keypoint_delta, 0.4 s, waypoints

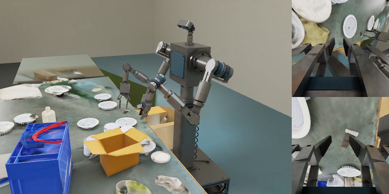R -198 874 2120, -9 97 -23, 100 8 -6, 54. L -31 742 1648, -20 79 58, -25 -62 75, 26. Camera 908, 0 34 94, 100 0 0

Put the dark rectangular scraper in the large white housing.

R510490459517512565519500525 L500500500499497503501503496
